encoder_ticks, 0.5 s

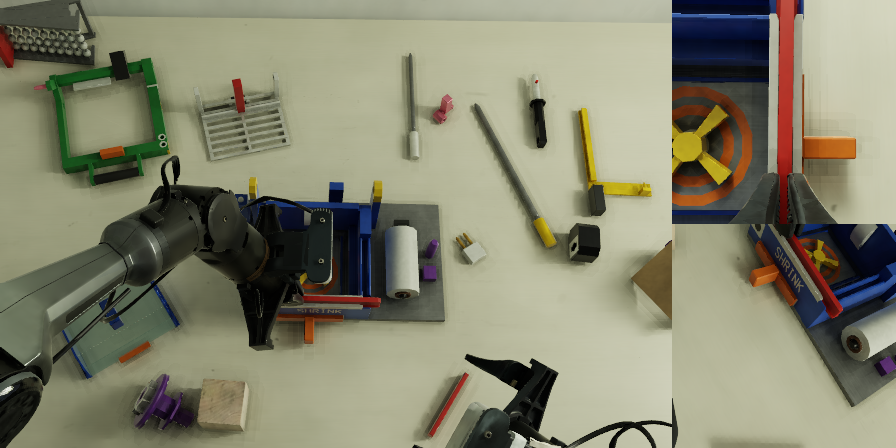R joints 98 41 -19 -49 54 52, 120 -136 164, 56 48 -67, 81 -49 33, 98. L joints -37 107 -64 -31 44 78, 265 25 73, -2 -38 -92, -100 1 2, 6. Camera 3 2 849, 42 -3 -91, 0 -100 4
3163,2511,1830,1492,2658,2641,98,1630,3266,1319,1697,2547,2935,6

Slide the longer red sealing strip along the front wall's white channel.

3163,2511,1830,1492,2658,2641,99,1660,3247,1348,1699,2552,2965,1
